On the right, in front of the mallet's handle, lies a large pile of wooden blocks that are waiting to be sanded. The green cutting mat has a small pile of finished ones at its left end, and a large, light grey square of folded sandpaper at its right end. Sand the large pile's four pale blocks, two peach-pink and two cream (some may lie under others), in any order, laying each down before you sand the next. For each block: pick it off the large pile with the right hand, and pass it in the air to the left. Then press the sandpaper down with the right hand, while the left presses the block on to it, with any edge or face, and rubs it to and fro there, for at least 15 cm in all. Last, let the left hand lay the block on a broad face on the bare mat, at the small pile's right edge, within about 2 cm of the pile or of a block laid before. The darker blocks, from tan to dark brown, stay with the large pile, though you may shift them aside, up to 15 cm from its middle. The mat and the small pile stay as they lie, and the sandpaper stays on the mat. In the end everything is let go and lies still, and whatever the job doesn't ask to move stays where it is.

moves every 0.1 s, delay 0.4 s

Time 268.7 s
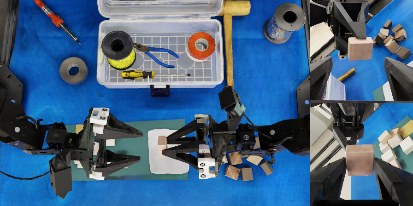C578 R502659261401510496504572570030 L492655259600507494490567427055

R498495494 L510507504
R499495493 L508507504
R499495493 L508507503
R499496495 L508508504
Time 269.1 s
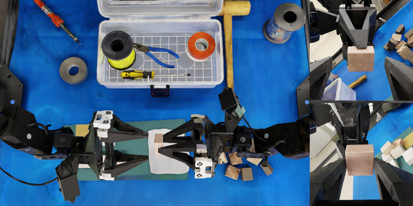C578 R500658262400504499502572569030 L496655259600500497498571430055

R499498498 L508508504
L505509504
L502508503
L501508503
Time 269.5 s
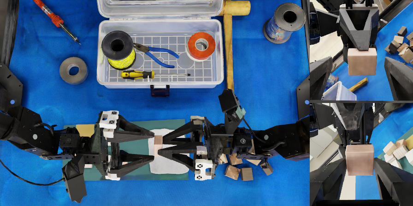C578 R500657260400503498501572569030 L499654259600499497499571430055

L500508504
L500507504
L500506503
L500505502
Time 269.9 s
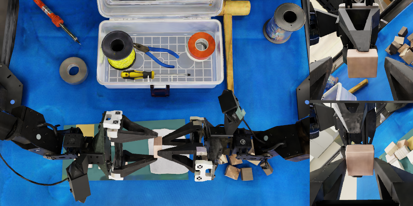C578 R500657260400503498501572569030 L500654259600499497499571430055

L499502501
hold
hold
hold
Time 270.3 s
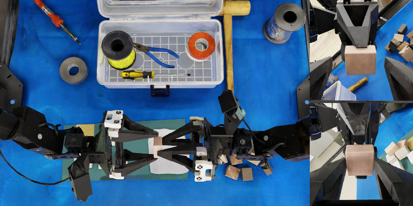C578 R500657260400503498501572569030 L500656260600500498498572430055

L500500501500500500460
L500500501500500500460
L500500501500500500460
L499500501500500500468
L499500501500500500468
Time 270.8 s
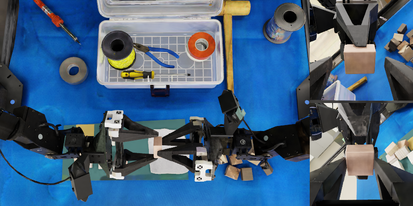C578 R500657260400503498500572569030 L500656260600500498498572430042

L500500500500500500468
R500501499501500500524
R500501499501500500524
R500500500500500500520
